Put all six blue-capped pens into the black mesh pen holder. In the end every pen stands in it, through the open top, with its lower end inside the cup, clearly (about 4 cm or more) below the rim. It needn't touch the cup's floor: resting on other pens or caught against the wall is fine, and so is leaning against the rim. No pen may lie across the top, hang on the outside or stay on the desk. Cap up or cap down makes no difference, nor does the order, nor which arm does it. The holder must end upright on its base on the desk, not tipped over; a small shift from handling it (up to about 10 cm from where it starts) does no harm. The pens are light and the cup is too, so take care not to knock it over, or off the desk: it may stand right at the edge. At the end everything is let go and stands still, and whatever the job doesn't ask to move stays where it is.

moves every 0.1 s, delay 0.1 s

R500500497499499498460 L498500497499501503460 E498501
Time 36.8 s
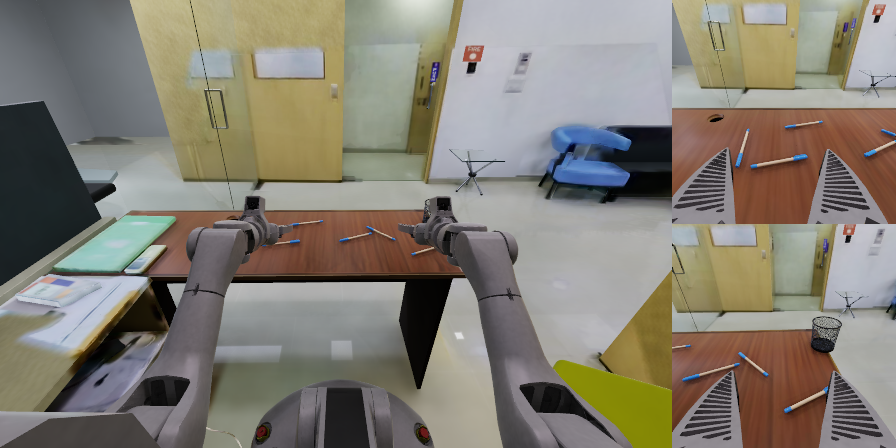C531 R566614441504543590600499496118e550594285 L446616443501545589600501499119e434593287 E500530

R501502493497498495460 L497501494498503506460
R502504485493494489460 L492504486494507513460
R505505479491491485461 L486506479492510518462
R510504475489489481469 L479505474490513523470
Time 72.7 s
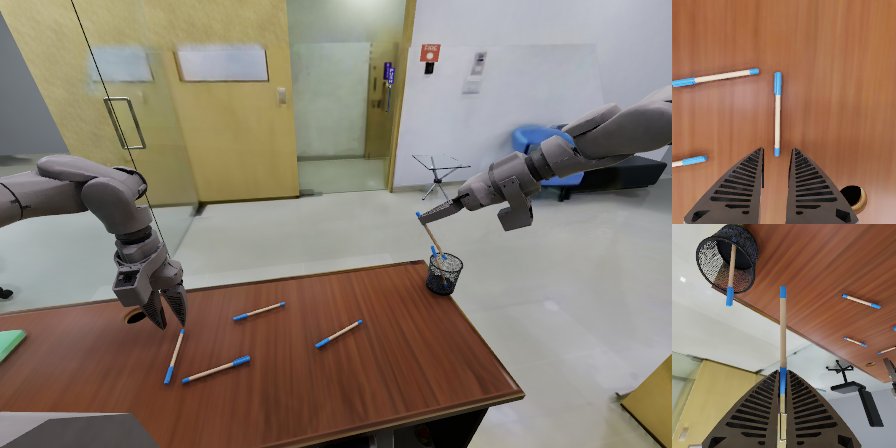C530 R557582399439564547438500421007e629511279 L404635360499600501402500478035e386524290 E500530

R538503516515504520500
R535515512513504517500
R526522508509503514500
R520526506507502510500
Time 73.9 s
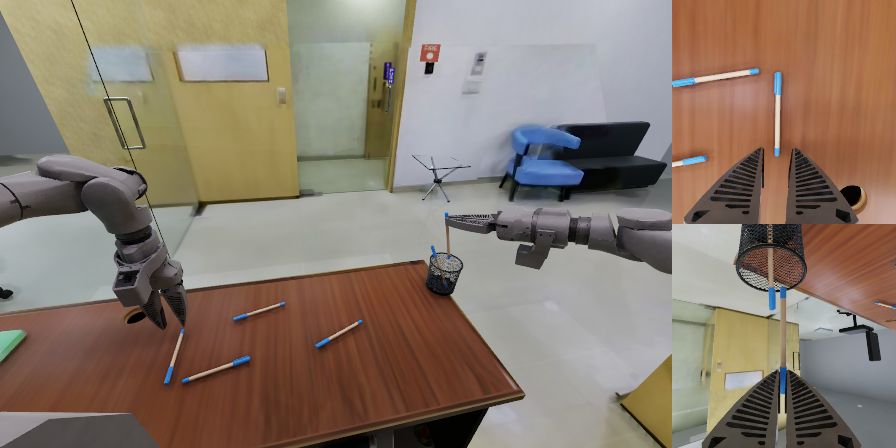C530 R576589407428527564434498425007e630529276 L404635360499600501402500478035e386524290 E500530

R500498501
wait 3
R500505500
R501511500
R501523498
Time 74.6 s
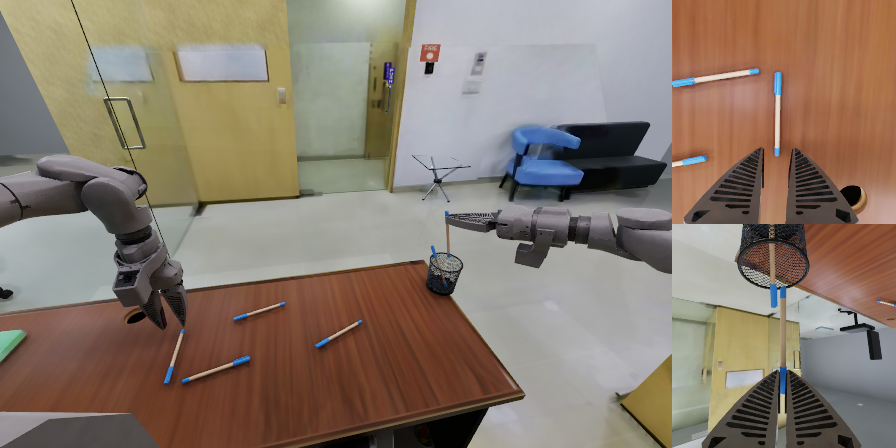C530 R576589408428526564433499425007e630530277 L404635360499600501402500478035e386524290 E500530

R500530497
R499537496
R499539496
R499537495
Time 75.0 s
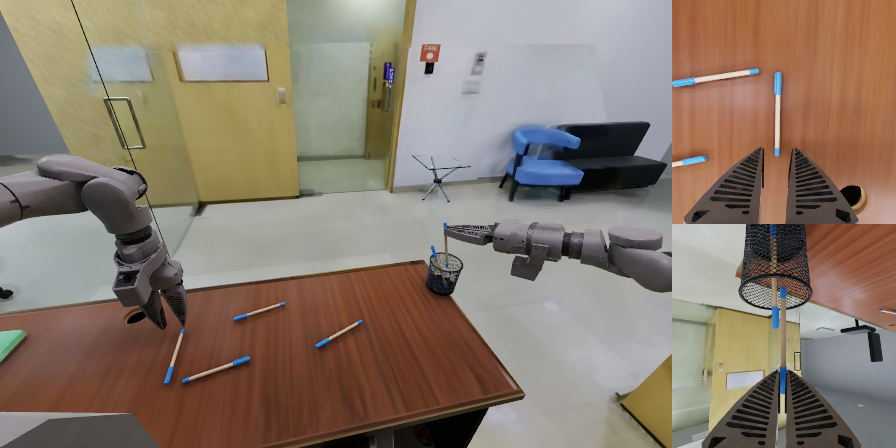C530 R577599408428526564433499426007e628534280 L404635360499600501402500478035e386524290 E500530

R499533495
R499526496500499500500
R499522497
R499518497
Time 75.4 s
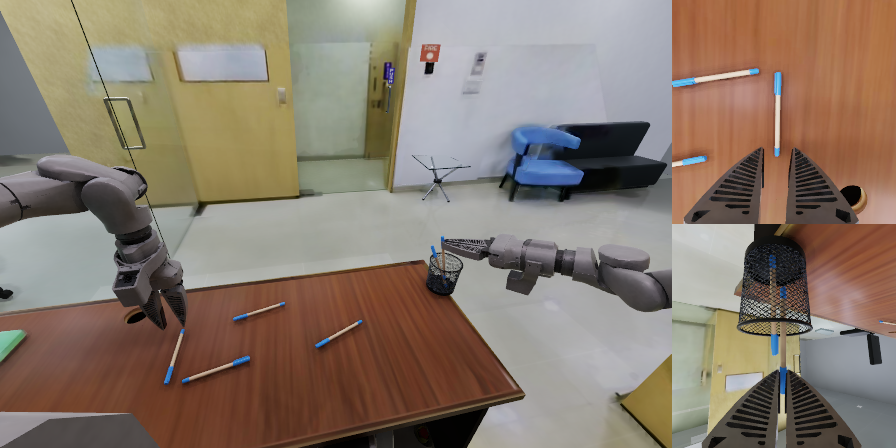C530 R577609407428526564434499425007e626541283 L404635360499600501402500478035e386524290 E500530

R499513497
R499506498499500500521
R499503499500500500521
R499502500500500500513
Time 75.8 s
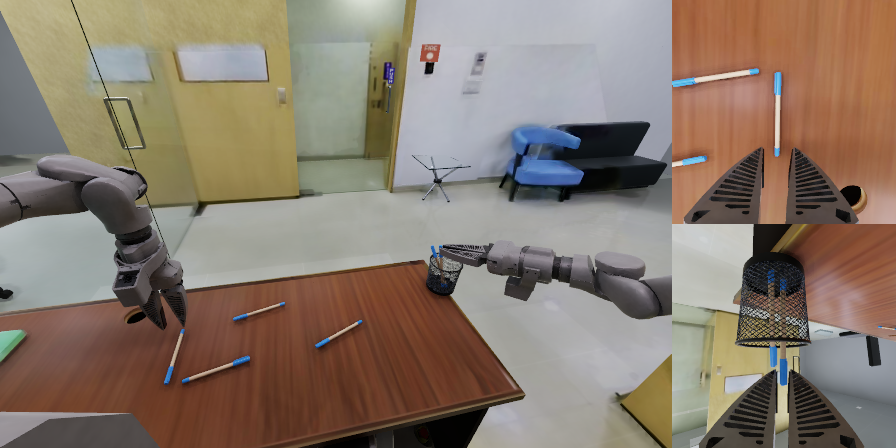C530 R577613407427526564434499425019e625543284 L404635360499600501402500478035e386524290 E500530

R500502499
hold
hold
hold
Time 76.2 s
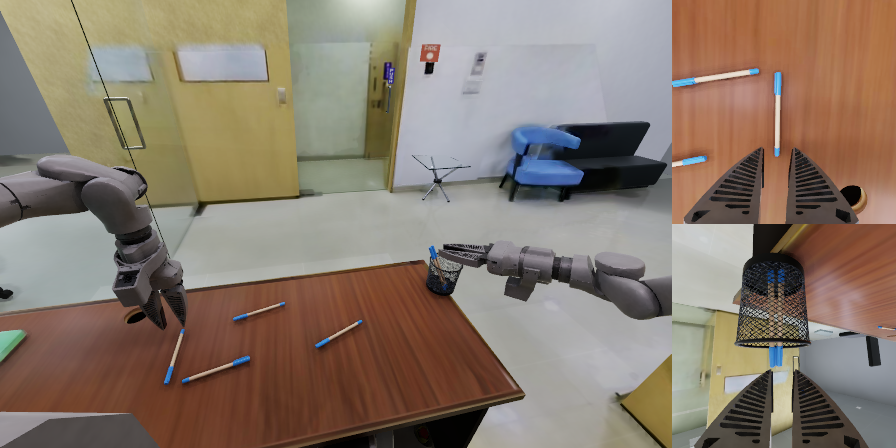C530 R577613407427526564434499425025e625543284 L404635360499600501402500478035e386524290 E500530

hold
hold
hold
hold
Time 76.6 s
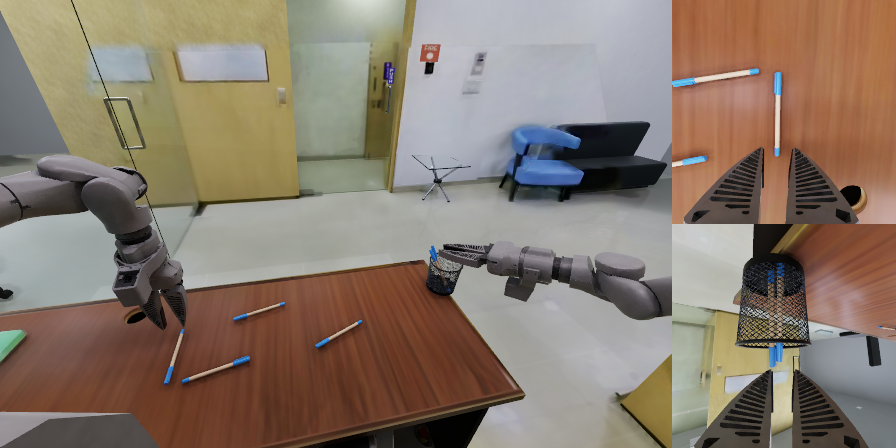C530 R577613407428526564434499425025e625543284 L404635360499600501402500478035e386524290 E500530

R501496497500500500510
R502492494499499500510
R499488490496494495506
R495487486494489491500
R488483487493485488500
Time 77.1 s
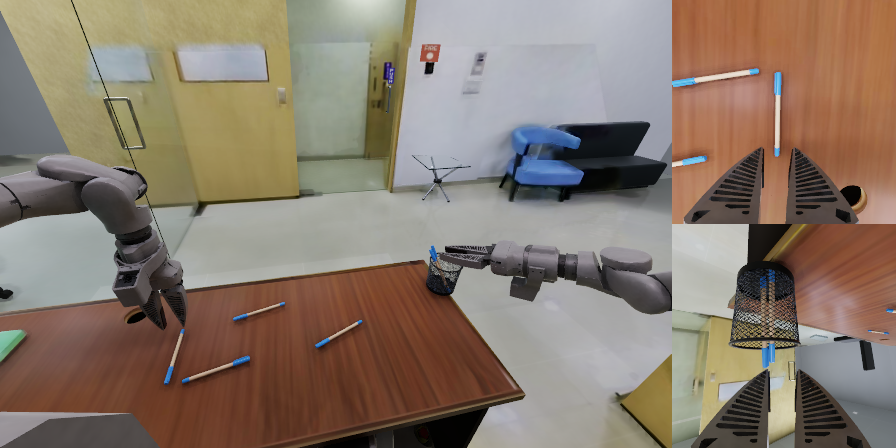C530 R576612402425532558438498422034e626539283 L404635360499600501402500478035e386524290 E500530

R483487486492483486500
R475490486493482485500
R471494484494482484500
R464497481495481483500
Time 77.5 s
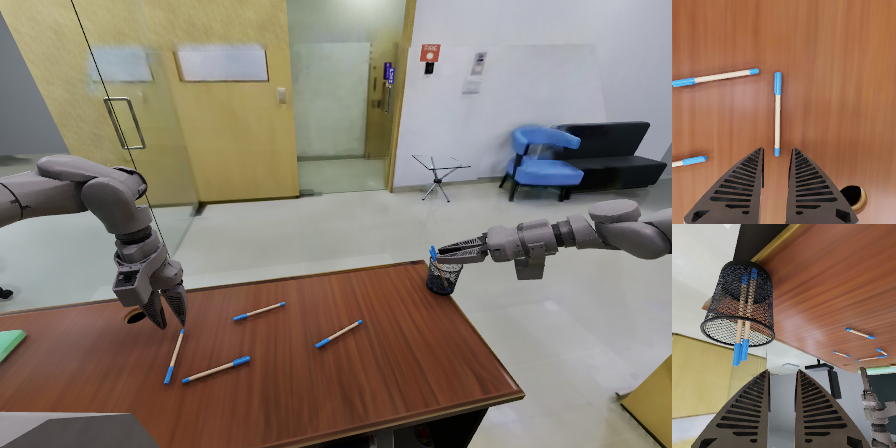C530 R569611395423553535457498410034e625527289 L404635360499600501402500478035e386524290 E500530

R461499480496481483500
R458502479497482483500
R456506478497482482500
R453508477498482482500
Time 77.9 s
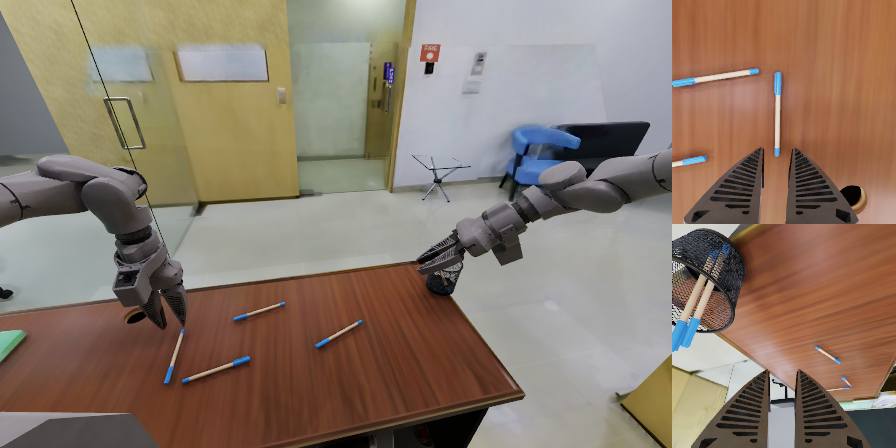C530 R551613385434574510485499401034e617514299 L404635360499600501402500478035e386524290 E500530

R453510477500482482500
R453513475501481481500
R452514475501481481500
R451516476503481482500
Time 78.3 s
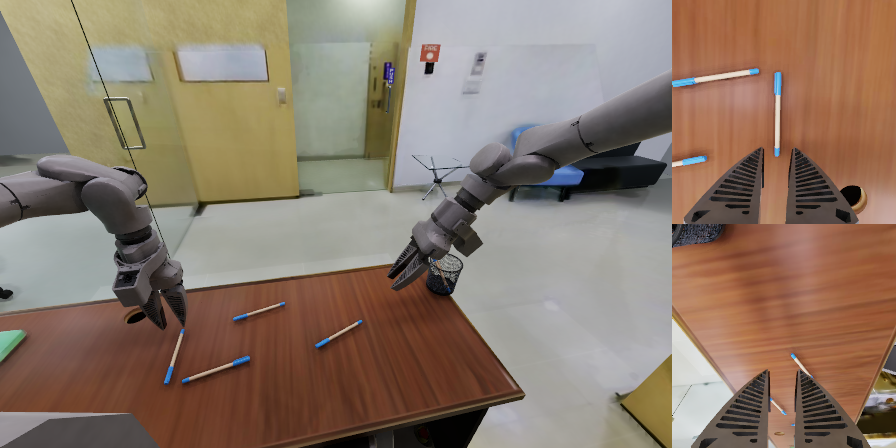C530 R534618376451587497506500400034e605504309 L404635360499600501402500478035e386524290 E500530

R453518476504481482500
R455518476505481481500
R456519477506481481500
R458520478507481482500
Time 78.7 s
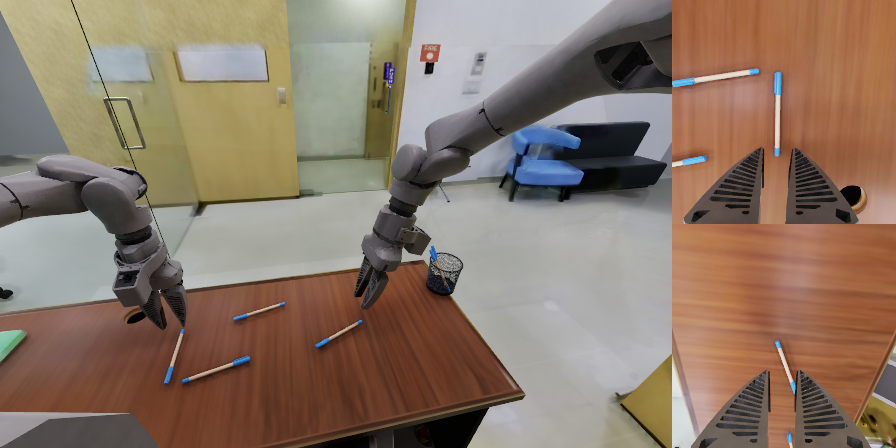C530 R514625367475596492531500405034e583497319 L404635360499600501402500478035e386524290 E500530

R460522479508481482500
R465522480507485486500
R468520483506489490500
R479515489504494494500
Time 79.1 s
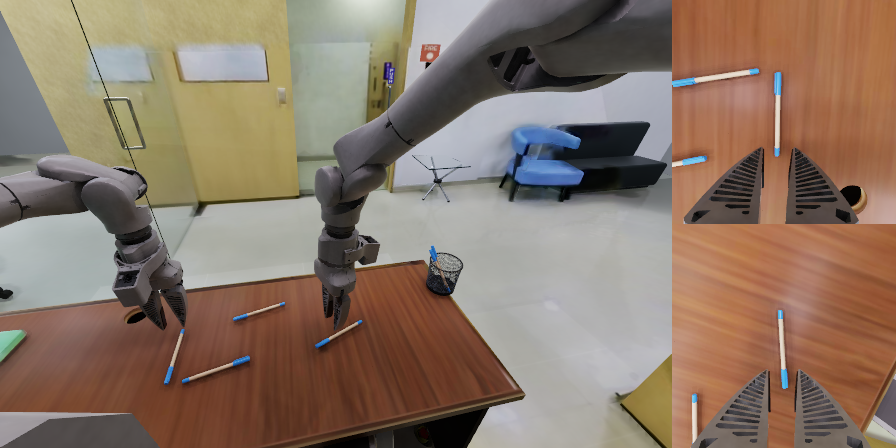C530 R498633359497600498551500414034e559497322 L404635360499600501402500478035e386524290 E500530

R486510492501497498500e489514502
R495505498e500511503
R501503501
R502500502
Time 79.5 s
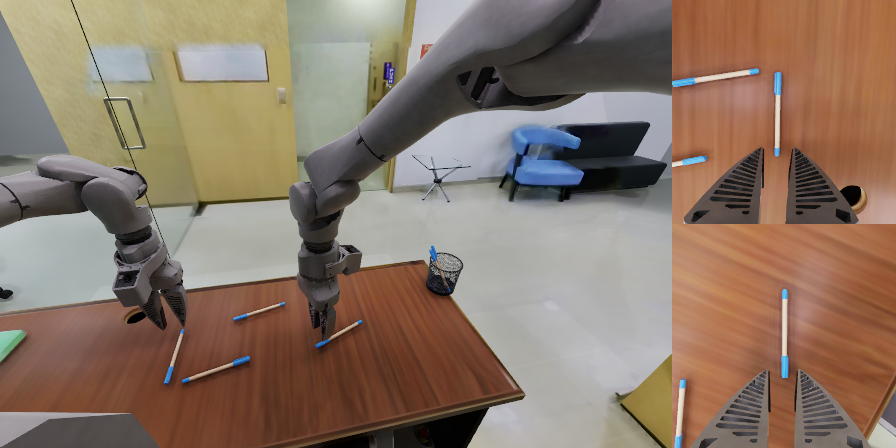C530 R492637356499600500555500417034e552501323 L404635360499600501402500478035e386524290 E500530

R503499502
R503499502
R502499502
R502500502
R501500502
hold
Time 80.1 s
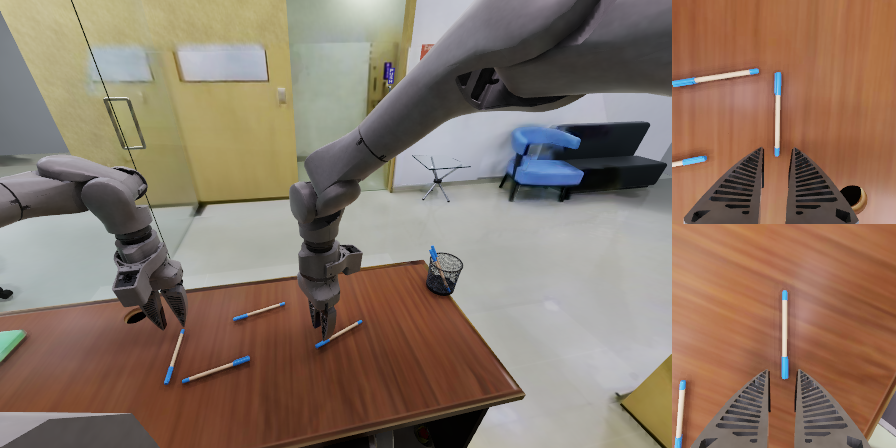C530 R492637356500600500555500417034e552501323 L404635360499600501402500478035e386524290 E500530

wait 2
R501505500500500500494
R501510500500500500494
R500515499500500500495
R499517498
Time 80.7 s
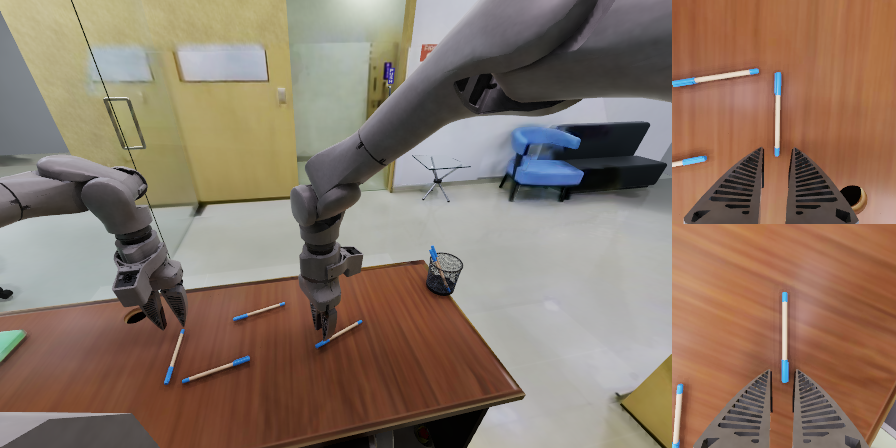C530 R493639356500600500555500416028e552502323 L404635360499600501402500478035e386524290 E500530

R500515498
R500513499e504517504
R499509500e505515503
R499507497
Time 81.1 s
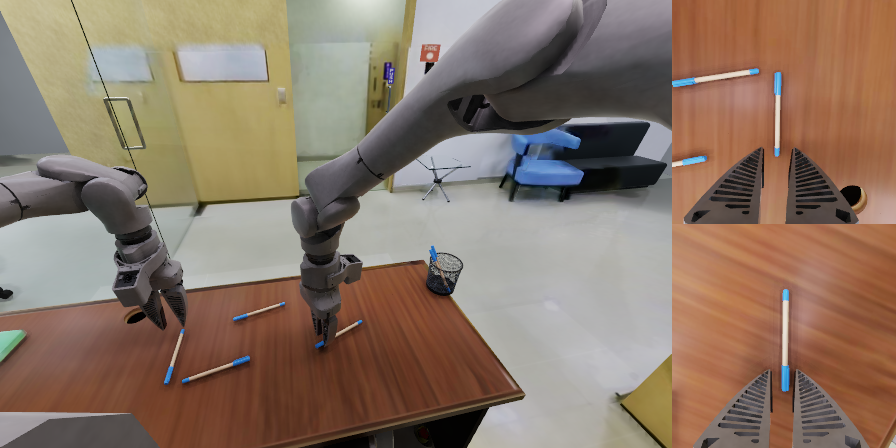C530 R493644357500600501555500417028e552507324 L404635360499600501402500478035e386524290 E500530

R498503498
R497501499
R497500500
R498500499
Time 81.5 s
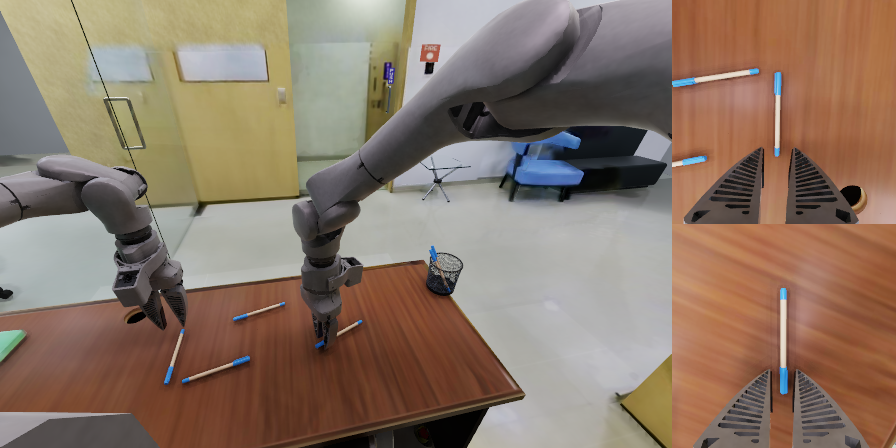C530 R494645356500600500555500416028e553509324 L404635360499600501402500478035e386524290 E500530

R498500499
R498500499
hold
hold
hold
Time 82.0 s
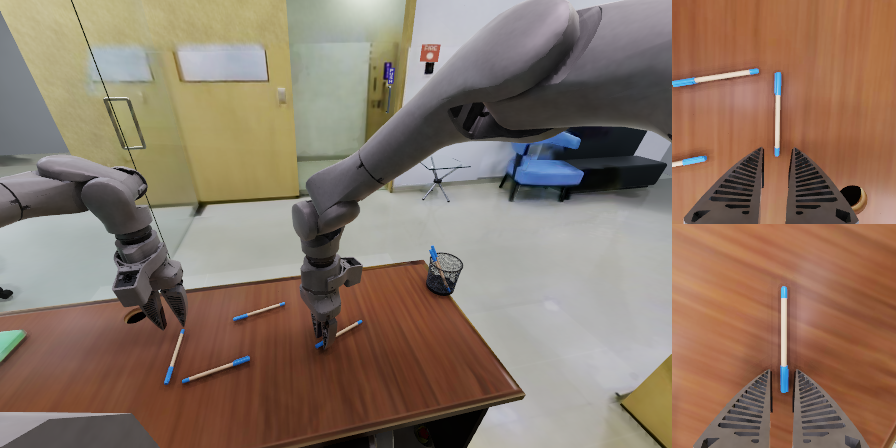C530 R493645356500600500555500416028e553509324 L404635360499600501402500478035e386524290 E500530

R500501500
R500502500
R500503500
R500503500
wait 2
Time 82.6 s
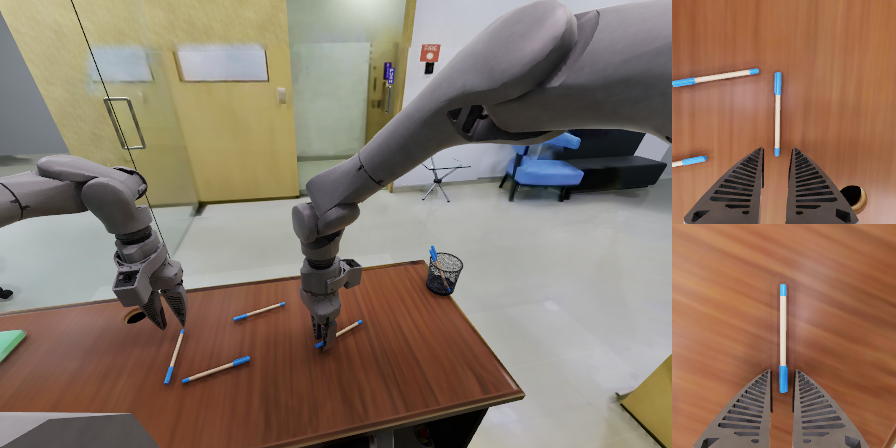C530 R493646356500600500555500416028e553510324 L404635360499600501402500478035e386524290 E500530

hold
hold
R500500501501501499478
R501500501501501499478
R500500500500500500494
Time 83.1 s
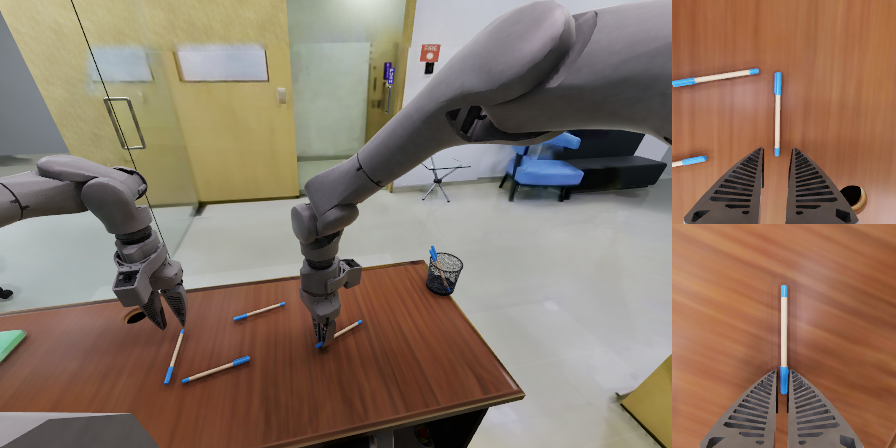C530 R493646356501600501555500416006e552510324 L404635360499600501402500478035e386524290 E500530

hold
hold
hold
R502493500
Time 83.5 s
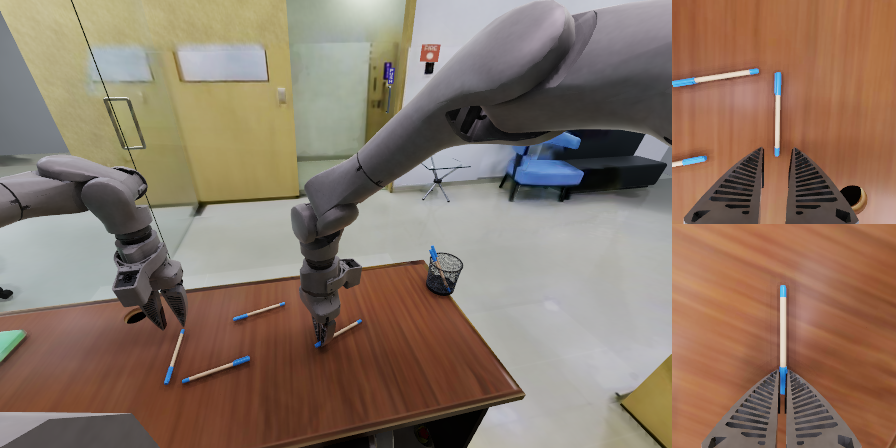C530 R493646356500600501555500416007e553509324 L404635360499600501402500478035e386524290 E500530

R503487501
R508472505499502501500
R512460508499503503500
R519452515497510509500
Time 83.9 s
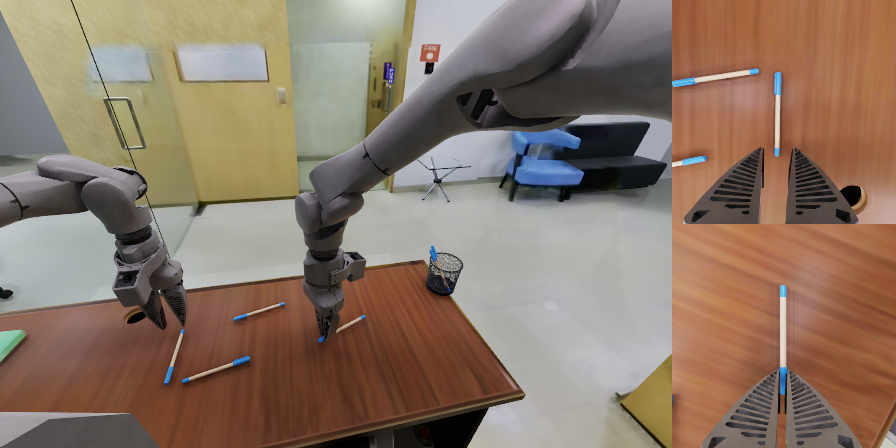C530 R496640357500600499554500416007e557505324 L404635360499600501402500478035e386524290 E500530

R523450518494516513500
R528453522494519515500
R530456522495519516500
R533459523496519517500
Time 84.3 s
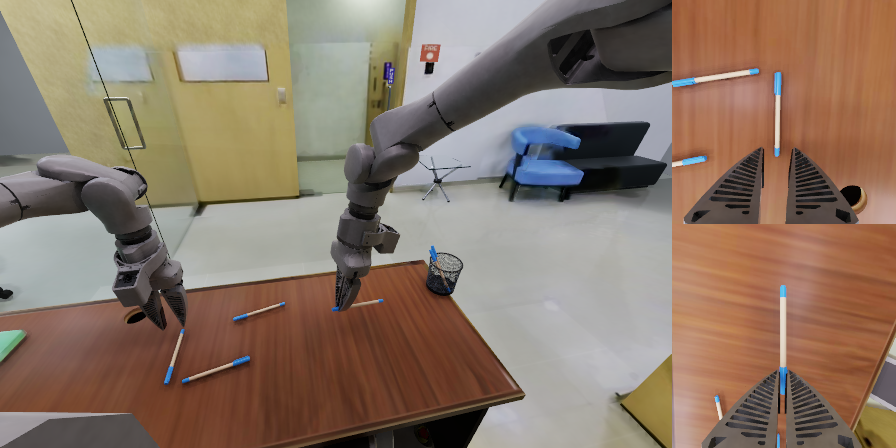C530 R505622364482598494535501406007e577496320 L404635360499600501402500478035e386524290 E500530

R535460525496519518500
R537462526498519518500
R538463528499519517500
R539464528500519518500
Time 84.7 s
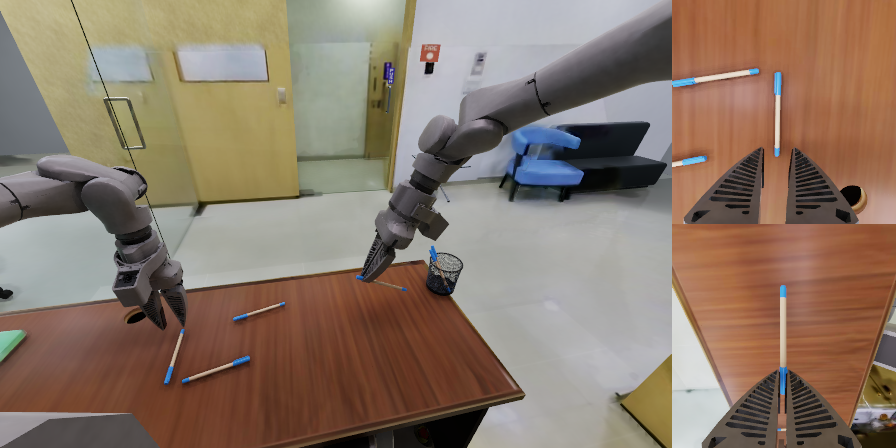C530 R520608373458591497509501400007e600496311 L404635360499600501402500478035e386524290 E500530

R541466530502519518500
R543469531503519517500
R543471531504519517500
R543474530505519517500
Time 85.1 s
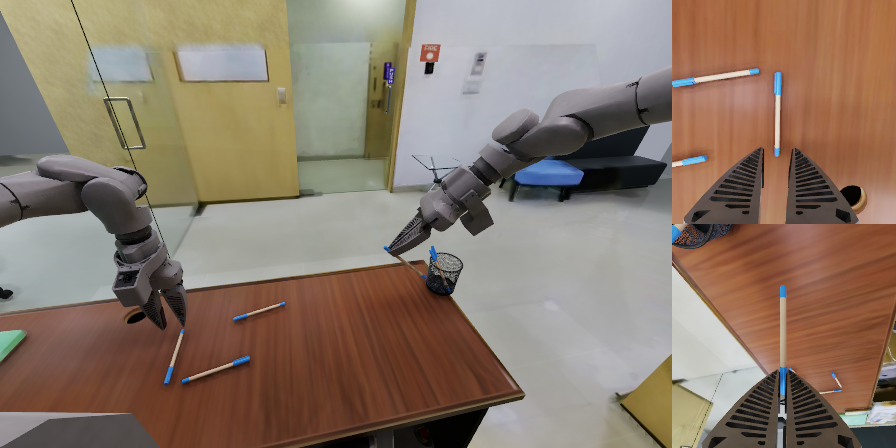C530 R538595385437576515479502402007e619503295 L404635360499600501402500478035e386524290 E500530

R543476531506520517500
R543480531507520516500
R543483530508519516500
R542487528509519516500
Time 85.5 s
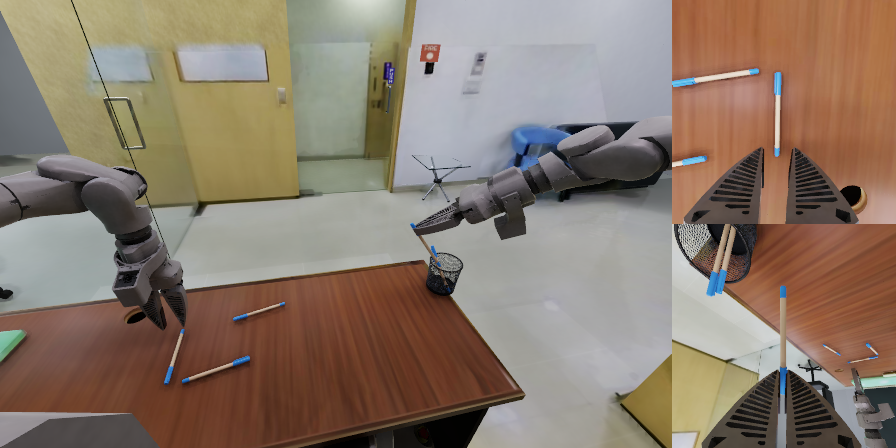C530 R553588396430561536457503410007e627512283 L404635360499600501402500478035e386524290 E500530

R541493526509519515500
R538498523510519514500
R536502521511519513500
R530508516509516511500
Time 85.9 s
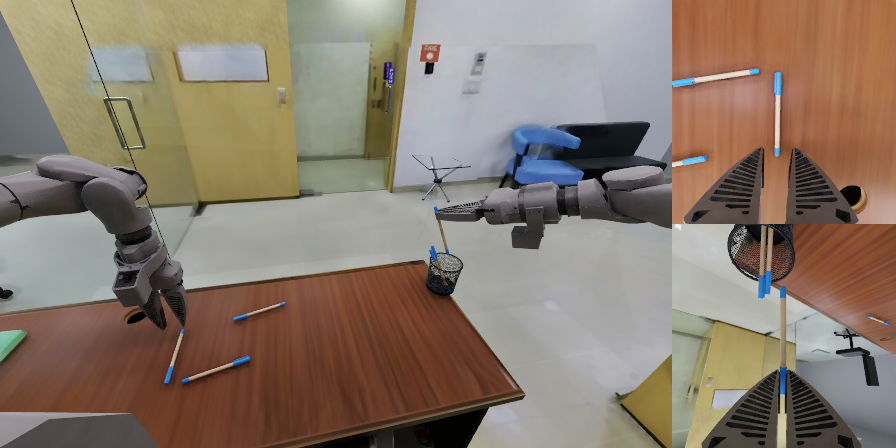C530 R569584407433540563434505425007e631523272 L404635360499600501402500478035e386524290 E500530

R526512513508514509500
R519512509505508505500e499504504
R513511505502503502500e498498509
R504502505
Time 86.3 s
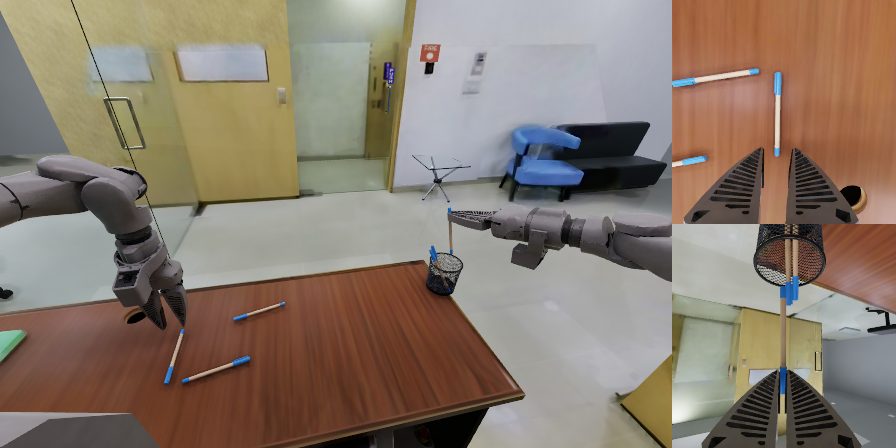C530 R579588412440526576422503438007e632528269 L404635360499600501402500478035e386524290 E500530

hold
hold
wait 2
R500505499
R501511499
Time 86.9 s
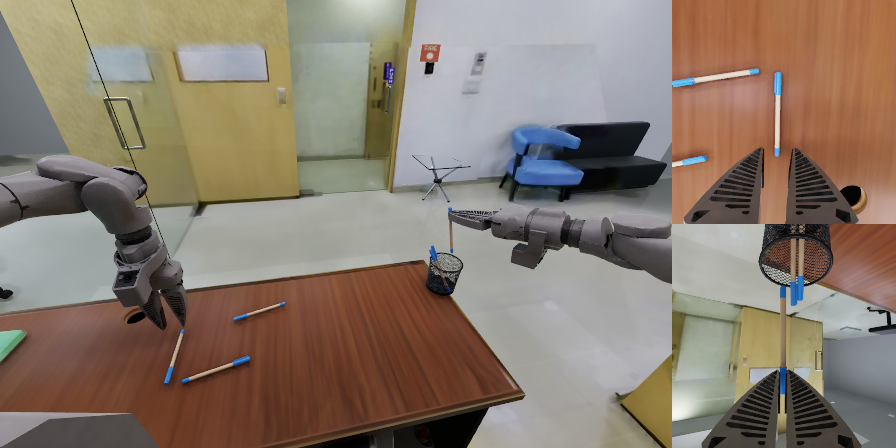C530 R580589413440526576422504438007e631528272 L404635360499600501402500478035e386524290 E500530

R502521498
R501527498
R501534496
R500536496
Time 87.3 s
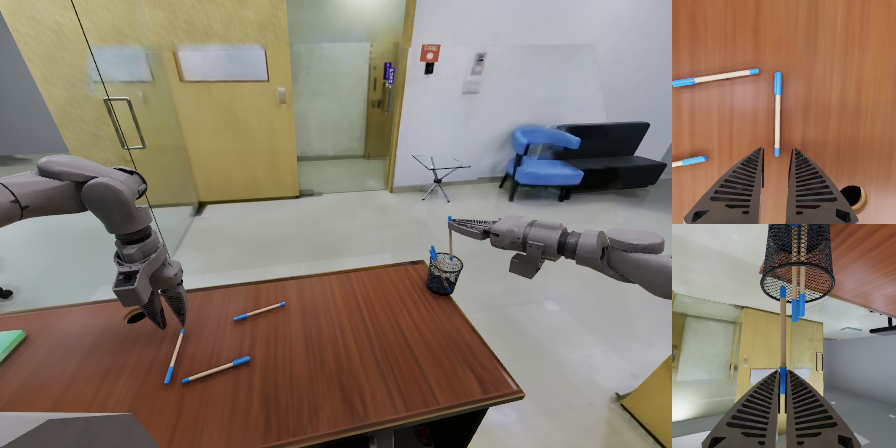C530 R581596412441525576422504438007e630530275 L404635360499600501402500478035e386524290 E500530

R500534496
R500530496
R500523497
R499519497
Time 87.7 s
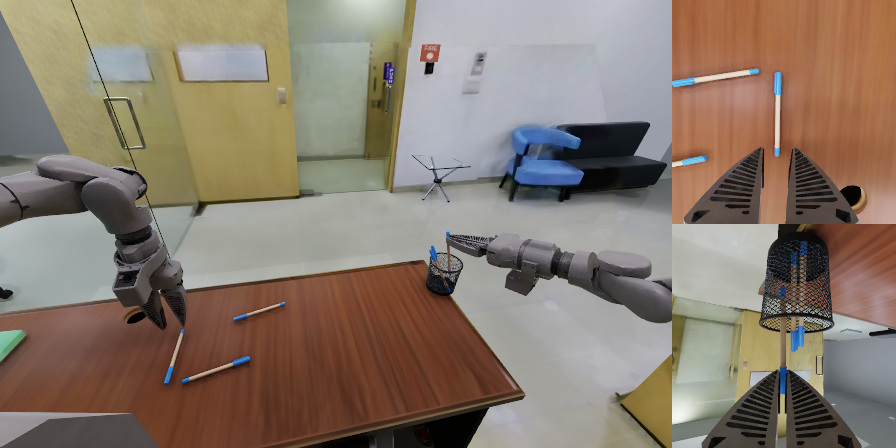C530 R582609411441526576422504438007e628536279 L404635360499600501402500478035e386524290 E500530

R499513498
R499509499
R499503500500500501521
R499500501500500501521
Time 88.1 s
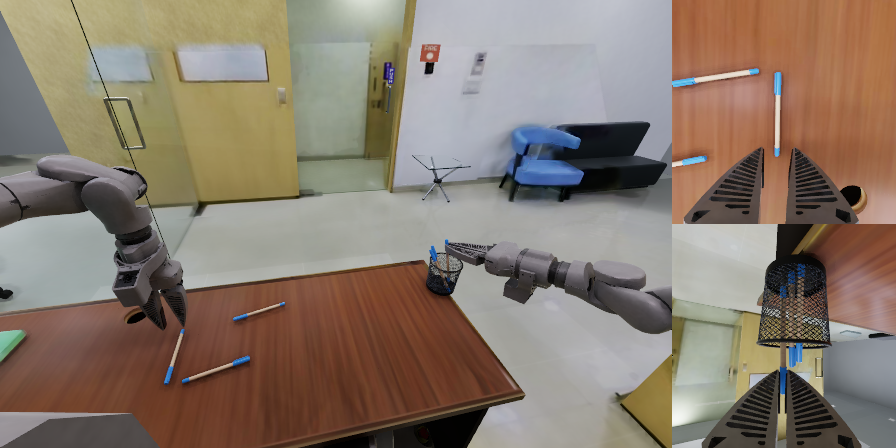C530 R582613410440526576422504438010e627539280 L404635360499600501402500478035e386524290 E500530

R500498501500500500513
R500498501
R499498501
hold
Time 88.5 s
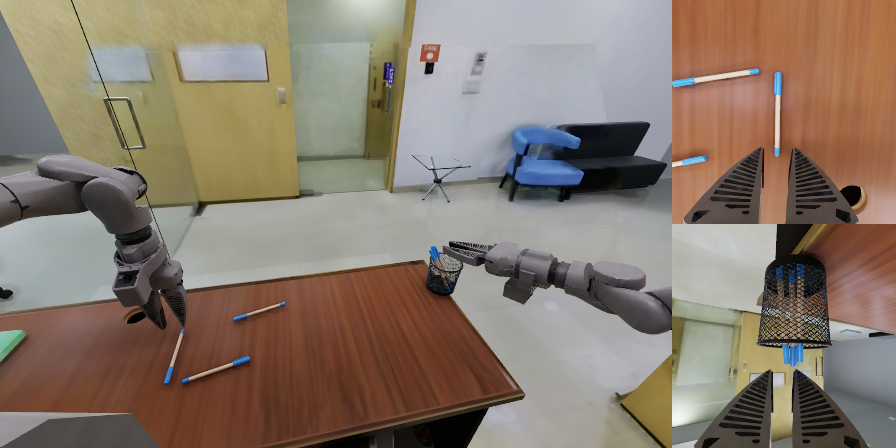C530 R582613411440526576422503438026e627539280 L404635360499600501402500478035e386524290 E500530

hold
hold
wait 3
R503495497500500500510 L500506500500500500493
R505490495500500500510 L501513500499500500493
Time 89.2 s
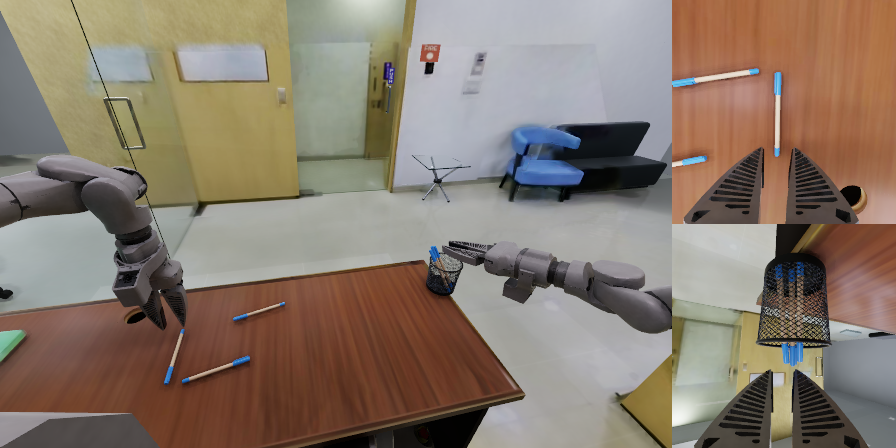C530 R582613410440526576422503438027e628538279 L404635360499600501402500478033e386525290 E500530

R516478494500502500506 L502517500
R524468493500503501500 L503519500e503499506
R540461503500506501500 L503517500e503497505
R548462511500507501500 L501507507
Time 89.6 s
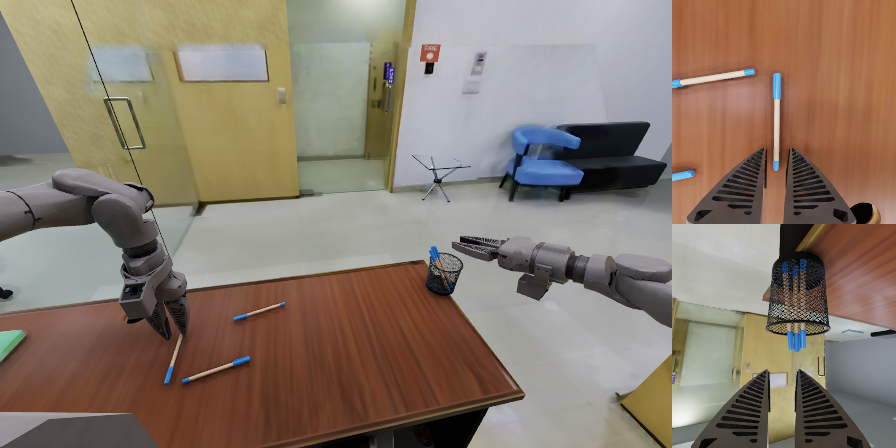C530 R589605408442527577420502440034e630534274 L405643359499600499402499479027e387526292 E500530

R553477519500507501500 L500505505
R557493524500507501500 L500506501
R545515519499506500500 L500504500
R533529511498504500500 L500502500
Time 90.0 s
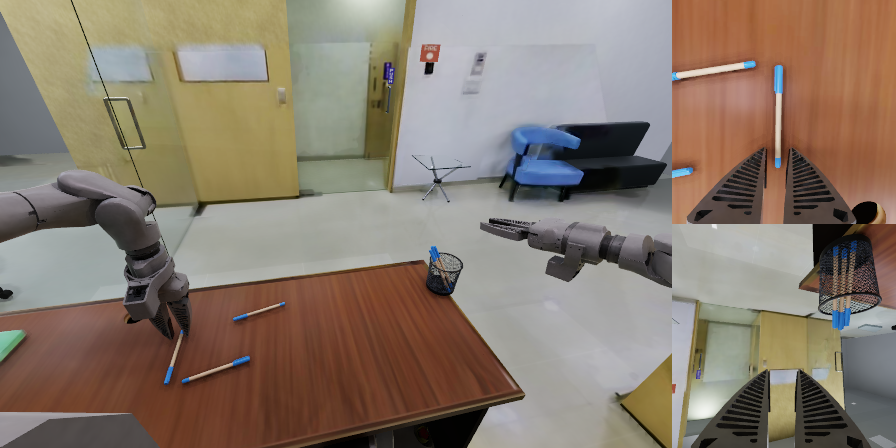C530 R610597415450526583415501448034e630534273 L405645361499600500402500479027e387526293 E500530

R518526505 Le501493502
R509522500 Le501492502
R504511499 L499494508
R502505499
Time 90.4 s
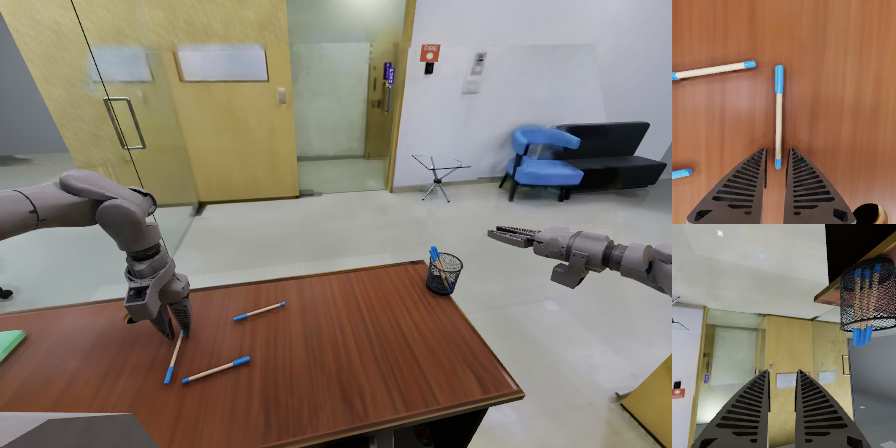C530 R617605417452527583414500450034e628540279 L405645361500600501402500478027e388525294 E500530

L499502497
R500498501 L500502498
R500498501
R501498501
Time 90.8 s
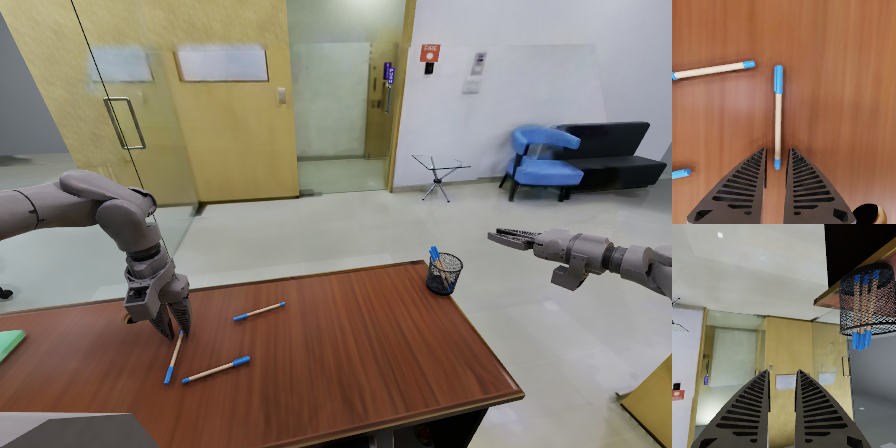C530 R617606417452528583414500450034e628540279 L405645360499600500402499478027e388525294 E500530

hold
hold
hold
L500502500
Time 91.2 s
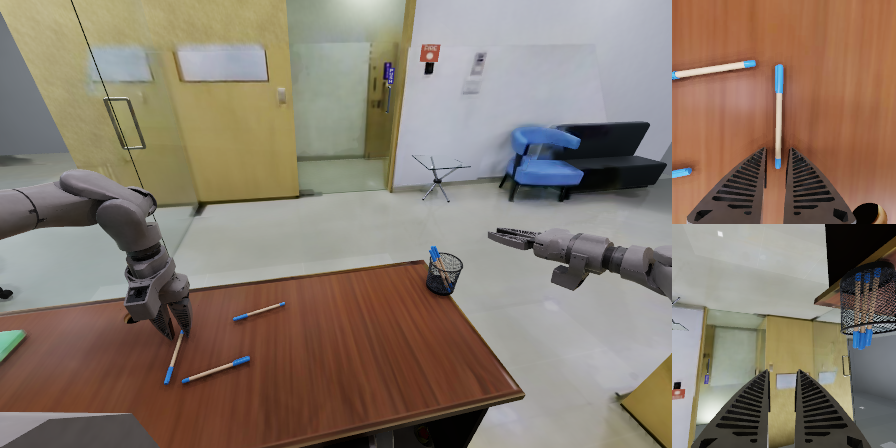C530 R617605417452527583414500450034e627540279 L405645361499600500402500478027e388524294 E500530

L500503500
L500503499
L500504498
L500503498
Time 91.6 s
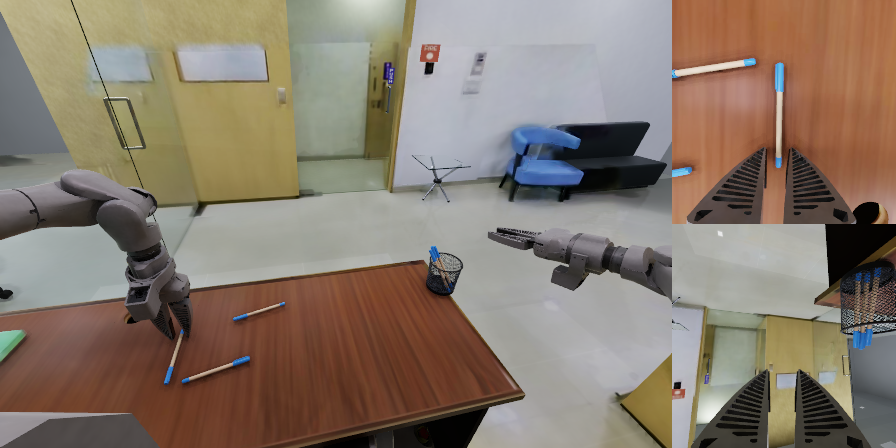C530 R617605417452527583414500450034e627541279 L405646361499600501402500478027e388524294 E500530

L500502498
L500502498
L500502498
hold
hold
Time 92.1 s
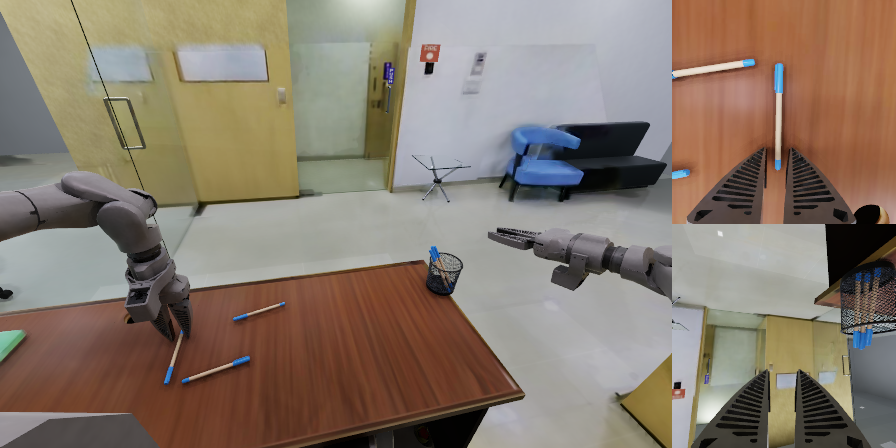C530 R617605417452527583414500450034e627541279 L405646361499600501402500478027e388525294 E500530

hold
L500500500500500500479
L500500500500500500479
L500500500500500500494
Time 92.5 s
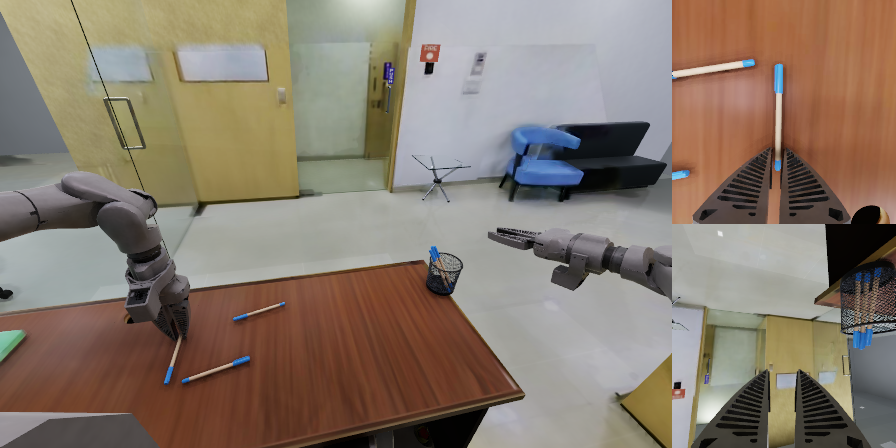C530 R617605417452527583414500450034e627541279 L405646361499600500402500478007e388525294 E500530

hold
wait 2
L502493501
L503487501
L510471504
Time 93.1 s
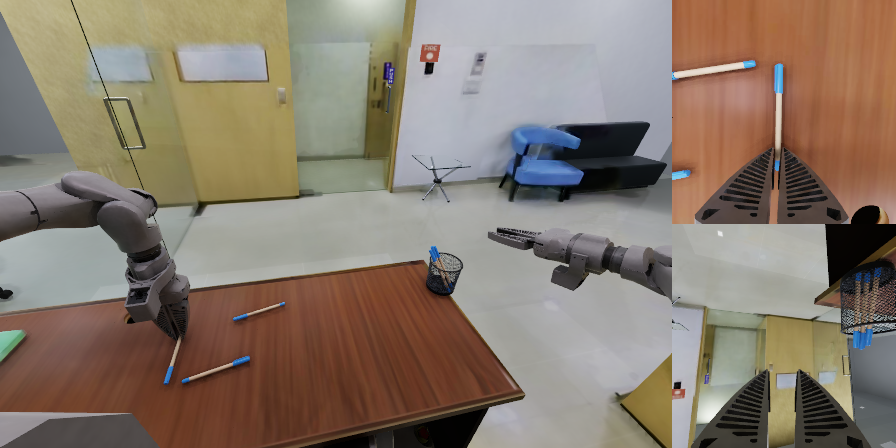C530 R617605417452527583414500450034e627541279 L405645360500600500402500478007e388524294 E500530

L515459506
L524448512506502500500
L531444514511504501500e491472482
L537445514514505500500e489473477
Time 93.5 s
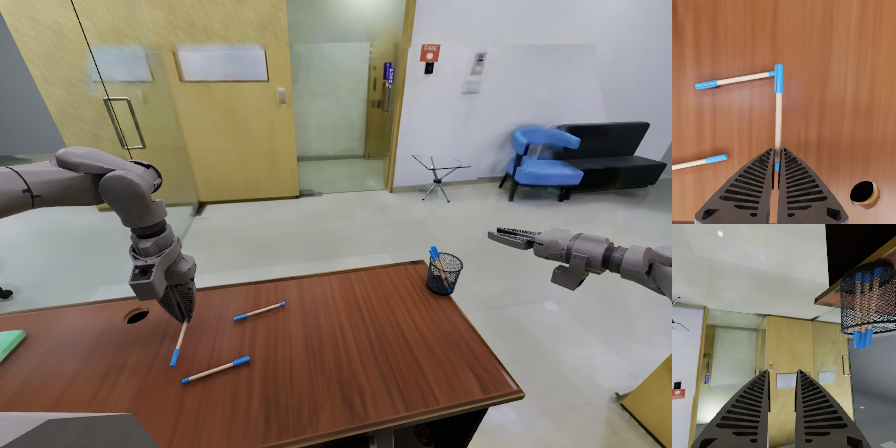C530 R617605417452527583414500450034e627541279 L413630362499600503402500480007e386519291 E500530

L541442520517505500500
L544448518517505500500
L546454516516506500500
L548458516516506499500
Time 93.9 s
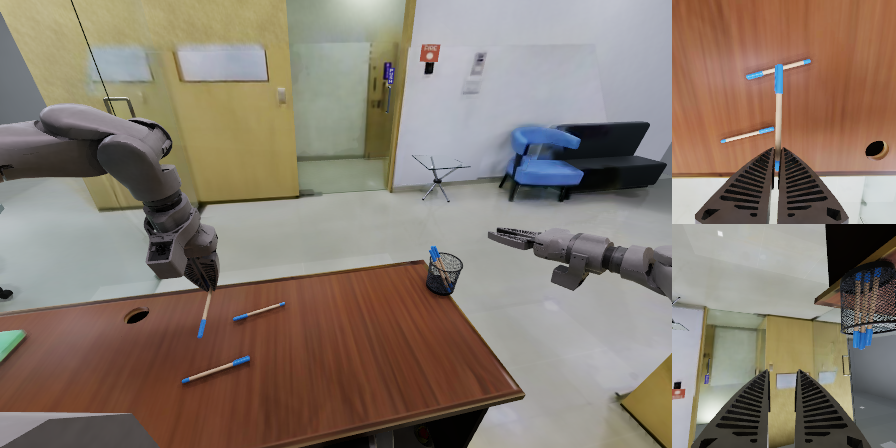C530 R617605417452527583414500450034e627541279 L431610368501597525401504488007e383511284 E500530

L550460516515506499500
L554463516515506498500
L556465517515506498500
L559468517514506498500
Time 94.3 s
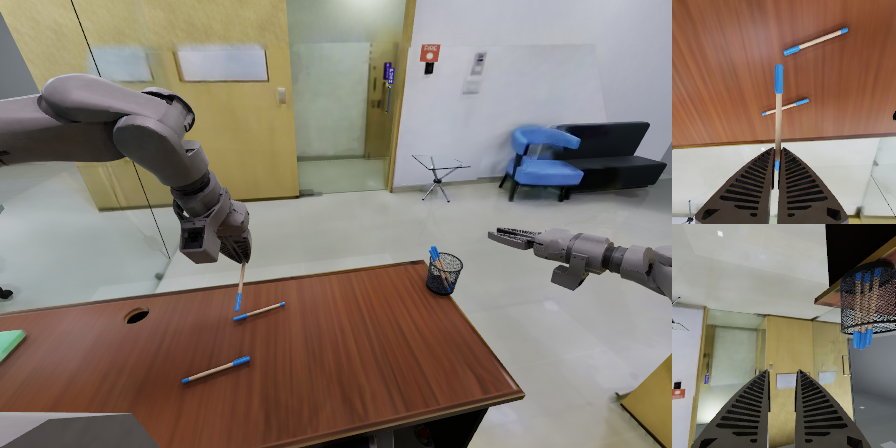C530 R617605417452527583414500450034e627541279 L454593376506588547400508498007e384509285 E500530

L561469517514506497500e512491523
L562472517514506497500e515492525
L562469519515506497500
L564475516513506496500
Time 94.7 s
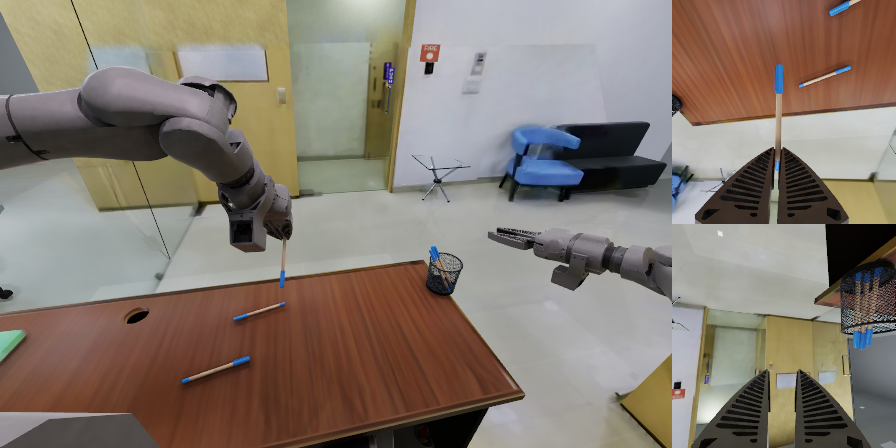C530 R617605417452527583414500450034e627541279 L475583382513578561401511506007e389507293 E500530

L564481514512506496500
L564485514512506496500
L565488513512506495500
L565492514512506495500e534506532
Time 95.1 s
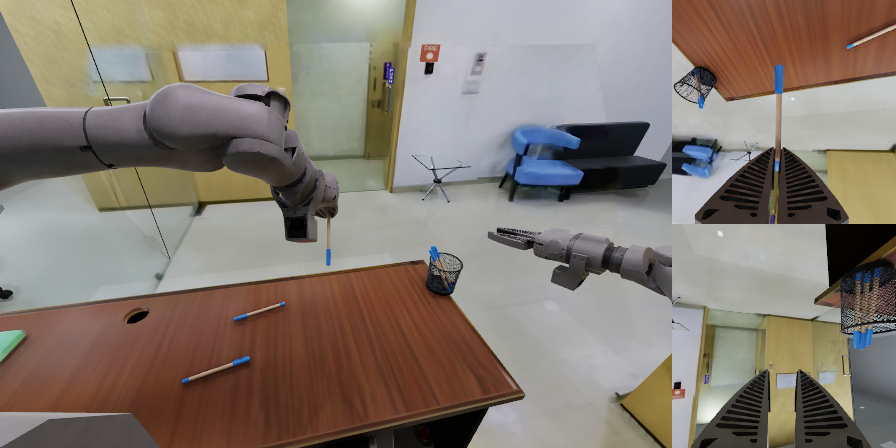C530 R617605417452527583414500450034e627541279 L500574390522564573403515517007e399509306 E500530

L565495514512506495500e537506530
L567490516514507493500
L568494515513507493500
L566505513512507493500
